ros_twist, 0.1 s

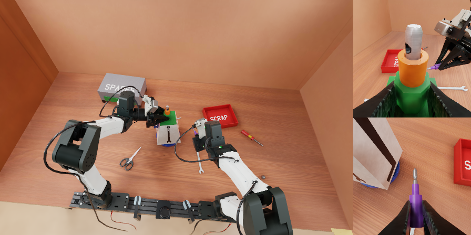R 298 -129 129, 62 32 -72, 46 -89 0, 14. L 353 23 201, 21 -96 -18, -98 -21 1, 34. Camera -132 -47 920, 55 3 -83, 9 -100 2

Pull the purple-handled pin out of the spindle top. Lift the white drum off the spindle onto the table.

right_twist: {linear: {x: -0.011, y: -0.127, z: -0.193}, angular: {x: -0.01, y: 0.07, z: -0.50}}
right_gripper: {position: 0.000}
left_twist: {linear: {x: 0.000, y: 0.000, z: 0.000}, angular: {x: 0.00, y: 0.00, z: 0.00}}
left_gripper: {position: 0.022}
